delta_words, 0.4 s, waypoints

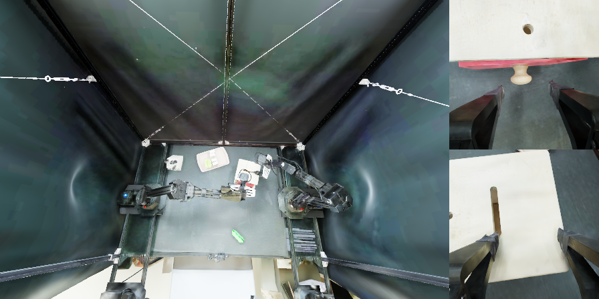R 230 1120 416, -64 73 23, 32 -1 95, 60. L 163 1168 289, 30 85 44, 95 -21 -23, 48. Camera 1241, 2 90 44, 100 -3 0

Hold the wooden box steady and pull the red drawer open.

R right 3 down 13 near 7 tipnear 1 ccw 1 tipright 1 L right 1 down 13 away 10 ccw 1 tipleft 1 close 1
